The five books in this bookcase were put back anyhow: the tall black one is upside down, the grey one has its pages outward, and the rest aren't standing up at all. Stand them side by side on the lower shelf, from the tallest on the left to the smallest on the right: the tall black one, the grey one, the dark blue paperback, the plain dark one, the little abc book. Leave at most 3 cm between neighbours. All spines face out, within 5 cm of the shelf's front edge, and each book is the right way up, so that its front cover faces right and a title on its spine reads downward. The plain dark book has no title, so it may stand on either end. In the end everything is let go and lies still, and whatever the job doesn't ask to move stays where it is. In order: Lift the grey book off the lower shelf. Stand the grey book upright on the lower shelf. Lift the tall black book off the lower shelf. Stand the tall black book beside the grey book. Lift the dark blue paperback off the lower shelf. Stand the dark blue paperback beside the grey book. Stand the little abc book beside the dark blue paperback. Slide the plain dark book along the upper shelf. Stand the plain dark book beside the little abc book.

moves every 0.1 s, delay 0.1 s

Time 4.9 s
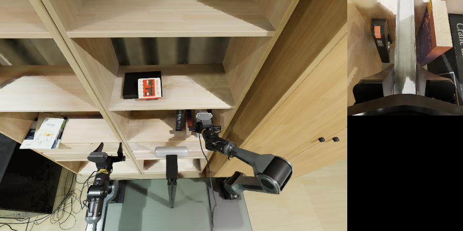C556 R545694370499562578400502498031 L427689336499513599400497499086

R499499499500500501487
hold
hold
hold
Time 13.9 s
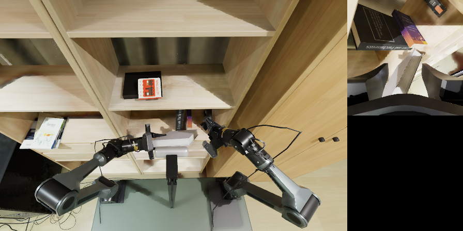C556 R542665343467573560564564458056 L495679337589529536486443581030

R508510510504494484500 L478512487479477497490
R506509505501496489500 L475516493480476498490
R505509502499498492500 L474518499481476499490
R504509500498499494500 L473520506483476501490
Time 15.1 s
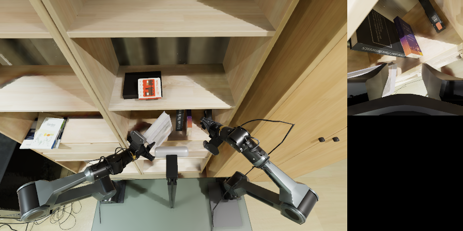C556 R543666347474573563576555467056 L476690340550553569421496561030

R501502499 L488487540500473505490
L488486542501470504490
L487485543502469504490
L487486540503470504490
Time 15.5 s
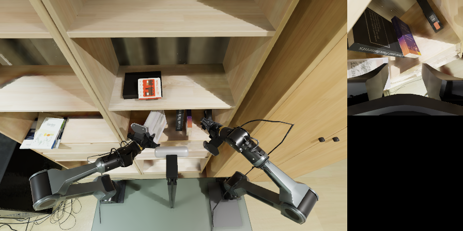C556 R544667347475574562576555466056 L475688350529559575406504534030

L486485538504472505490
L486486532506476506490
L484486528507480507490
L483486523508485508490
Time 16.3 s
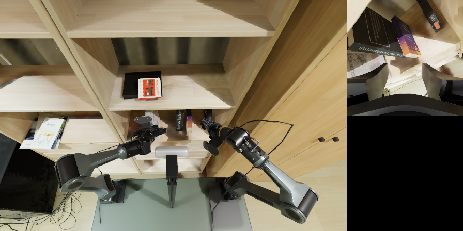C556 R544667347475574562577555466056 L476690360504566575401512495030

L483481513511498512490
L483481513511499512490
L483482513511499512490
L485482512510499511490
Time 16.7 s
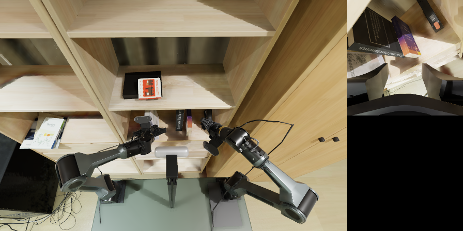C556 R544667347475574562577555466056 L475689361501565576401510493030

L489484510509500509490
L492487508508501507490
L496490506506502505490
L499493504504502503490
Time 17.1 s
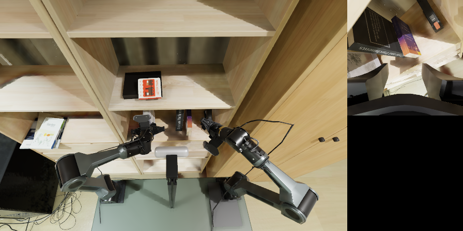C556 R544667347475574562577555466056 L472687363496561579400504492030

L499496502
L499498500
hold
hold
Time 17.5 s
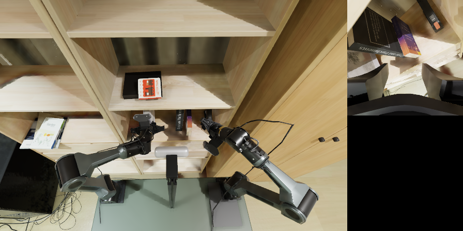C556 R544667347475574562577555466056 L472685364496559581400503493030

hold
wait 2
L501507503497501501490
L502513507494501502490
L504515515492503501490
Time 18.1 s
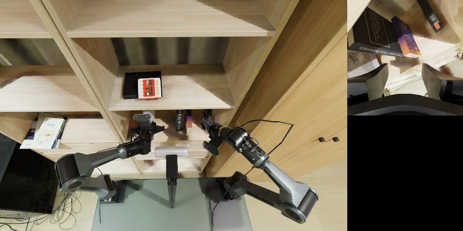C556 R544667347475574562577555466056 L472685364496559581400502494030

L507514522490504499490
L508513521492504497490
L508514518494503496490
L507514510496501496490
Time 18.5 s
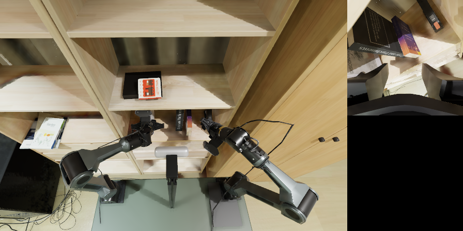C556 R544667347475574562577555466056 L471690370496566575400498496030

L507513505498501496490
L507512502499500496490
L505514501499500496490
L504515501499499496505
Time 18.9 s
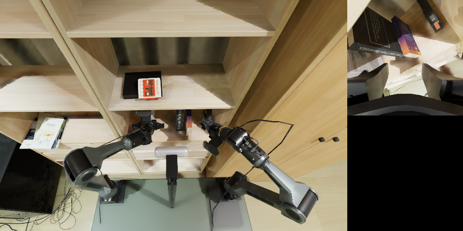C556 R544667347475574562577555466056 L471694371496567574400498496030

L503515500499500496500
L503510500499499496514
L503506500499499496500
L503504500498499497496
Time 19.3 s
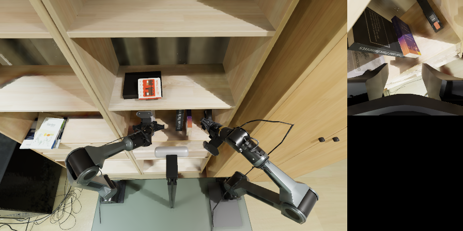C556 R544667347475574562577555466056 L471697371496567574400499497038

L503505500498499497488
L503505499498500497493
L503506499498500497500
L503505499498499497500
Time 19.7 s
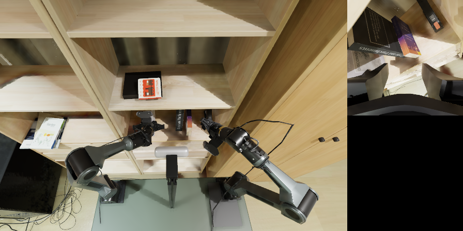C556 R544667347475574562577555466056 L472697372497566575400499497031

L501505499498499498500
L500505500498499499518
L499505500499500500518
L499502500500500501509
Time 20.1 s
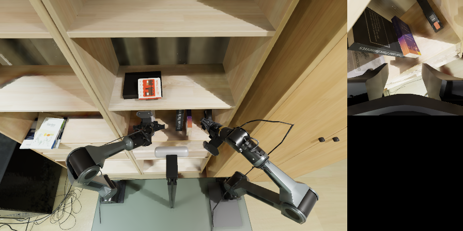C556 R544667347475574562577555466056 L472698372498568574400501496043

hold
hold
hold
L498499500
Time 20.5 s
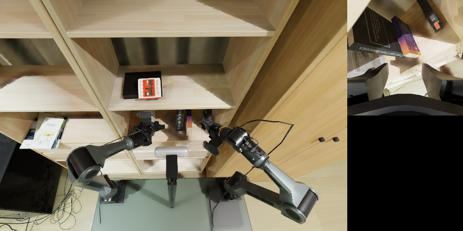C556 R544667347475574562577555466056 L472699372498568573400501496048

L498499500
hold
hold
hold
R495502504500498497521 L498498492
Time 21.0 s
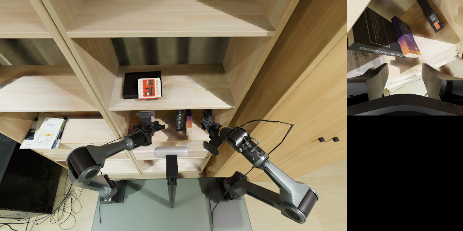C556 R544667347475574562577555466056 L472698372498568574400500496048

R490505508500497494521 L498495485499500501500
R482508515502494489511 L499491475
R476508520504493486500 L500488468500500501500
R469509526507491482500 L500485458496496494500
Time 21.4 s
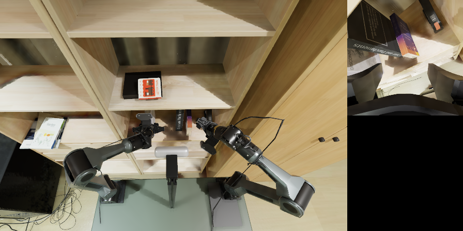C556 R540671349479577560583546469076 L472697367497567574400499497048

R464510529509490479500 L499482452492491487500
R461509530511490478500 L499481455485484475500
R461509529512491478500 L499483461481480467500
R465507526512492480500 L503482467480477462500
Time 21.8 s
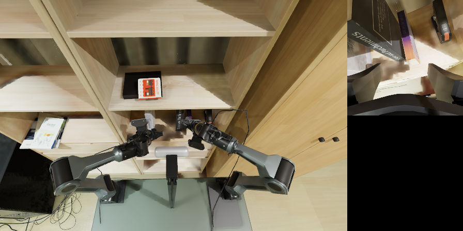C556 R528678357491577563595526481076 L471691352501574568402515485048

R470504524513493481500 L506482471479476460500
R478500520512495484500 L507481473479476459500
R483497517511496486500 L510479475479476458500
R492493513509498490500 L512476475479476458500
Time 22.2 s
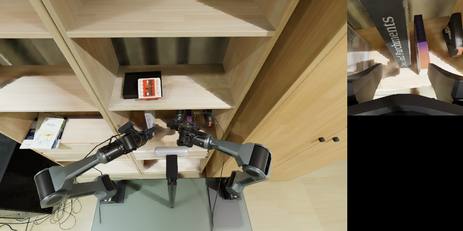C556 R515685364499572569599508493076 L469685342515584552424544452048

R497489511508499492500 L514474476478475457500
R503485508507501495500 L516473478479477459500
R507483506506502497500 L517472481480478460500
R510482504506502498500 L518474485483481465500
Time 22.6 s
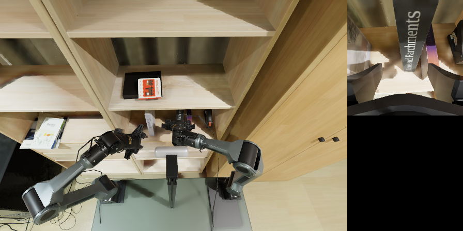C556 R510687366501570572600502497076 L469679333535584541463553424048

R512482504505502498500 L518476488485484469500
R512482503505502498500 L517481493489488475500
R512482503505502498500 L516485497492491480500
R511484503504502498500 L516489501495494485500
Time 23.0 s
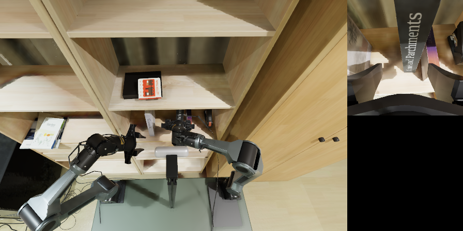C556 R510687367501569573600502497076 L469674328549579538490548413048

R509487502503502499500 L516491503497496488500
R505492501 L515492505498498490500
R503496500 L515492506498498491500
L515492506499499491500
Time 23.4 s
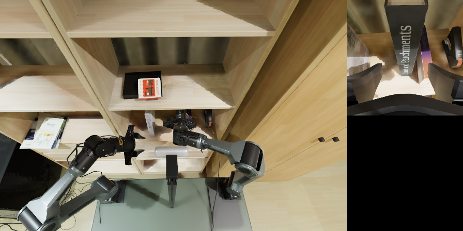C556 R513683367503567575600501495076 L470673327551578537495546411048

L515493506499499492500
L514493506500499493500
L510494505500499495500
L507496503500500497500
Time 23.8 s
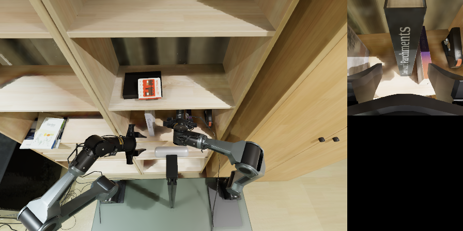C556 R513683367503566575600501495076 L472671328554575538498546411048

L504497501
L502497501
L501498501
L501498501
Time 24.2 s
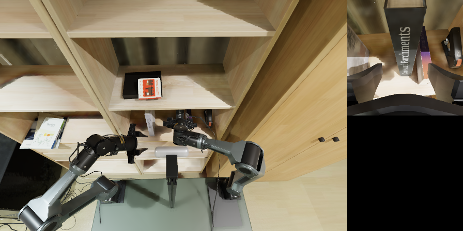C556 R513683367503566575600501495076 L473671328556574537499545411048

hold
hold
hold
hold
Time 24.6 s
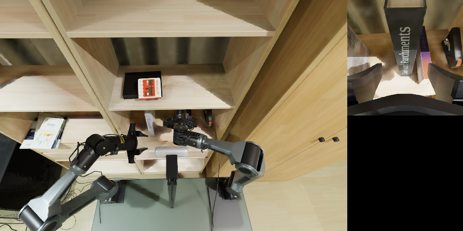C556 R513683367503566575600501495076 L473671329556574538499546411048

hold
R500502506
R500505513
R501507523
R499510530
R497511531
R496511529
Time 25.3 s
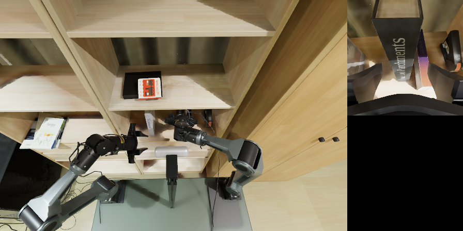C556 R515685374505566575600499493077 L473671329556574537499546411048

R496510523
R496509519
R496506512
R496503507
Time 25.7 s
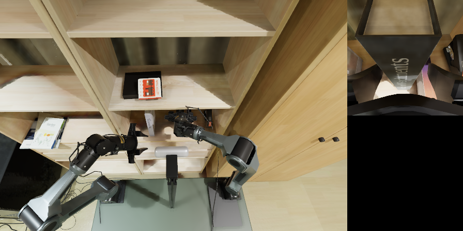C556 R515688380505567574600499494077 L473671329556574537499546411048

R496501504
R496500503
R496500503501499501460
R496500503501499501460
